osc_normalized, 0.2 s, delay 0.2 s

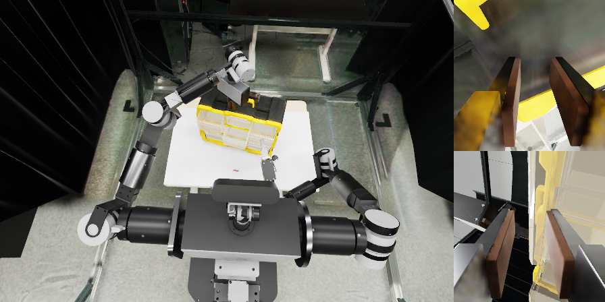R 384 -90 286, 90 22 36, 39 -9 -92, 18. L 534 49 325, 0 0 -100, -64 -77 0, 17. Camera -146 35 1209, 46 2 -89, 6 -100 0

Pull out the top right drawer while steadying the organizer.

[-0.003, -0.001, 0.005, -0.010, -0.015, 0.000, 0.16, -0.011, 0.006, 0.039, 0.000, 0.000, 0.000, 0.53]
